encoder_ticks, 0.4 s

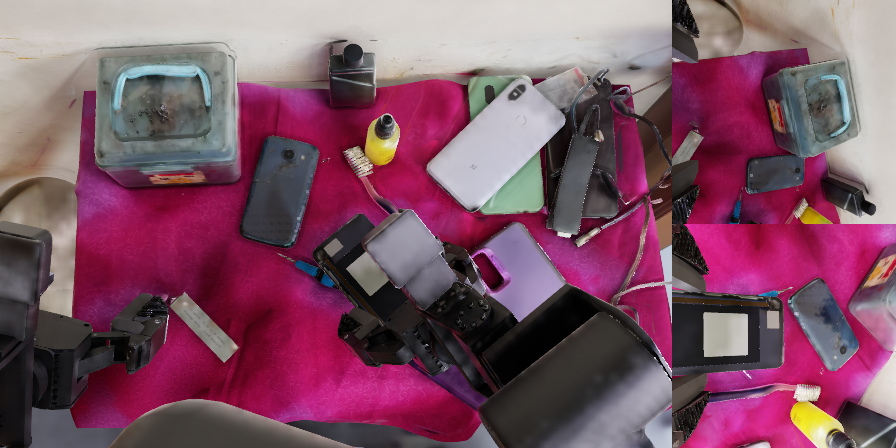R joints 4 -21 36 -126 -6 75 7, 301 -32 46, 35 36 -86, 71 -71 -1, 70. L joints 36 13 10 -158 26 81 7, 269 230 158, 57 -9 -82, -15 -99 0, 82. Camera 157 7 912, 23 2 -97, 7 -100 0
2094,1813,2461,614,1984,2901,2130,70,2454,2198,2160,252,2341,2967,2133,82

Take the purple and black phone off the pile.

2135,1860,2515,606,2013,2903,2067,57,2454,2198,2160,252,2341,2967,2133,82
